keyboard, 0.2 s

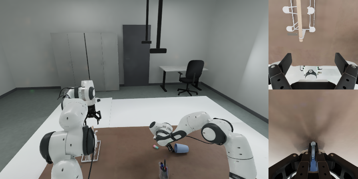R 346 961 973, 58 82 2, -4 1 100, 9. L -324 639 903, 5 99 -15, 99 -3 13, 88. Camera 976, 0 36 93, 100 0 0

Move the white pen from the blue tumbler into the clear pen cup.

R> a1 w1 x9
